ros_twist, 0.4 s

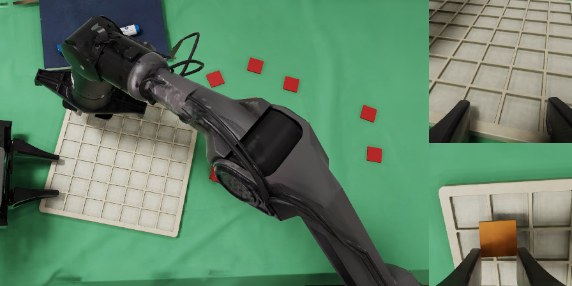R 328 85 36, 1 12 -99, -27 -95 -12, 23. L 226 146 16, 3 -93 -36, -100 -3 1, 50. Camera 2 -6 865, 31 -12 -94, -4 -99 11

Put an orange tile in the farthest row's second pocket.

right_twist: {linear: {x: 0.002, y: -0.010, z: -0.014}, angular: {x: 0.00, y: 0.01, z: 0.00}}
right_gripper: {position: 0.012}
left_twist: {linear: {x: -0.001, y: 0.000, z: 0.000}, angular: {x: 0.00, y: 0.00, z: 0.00}}
left_gripper: {position: 0.050}
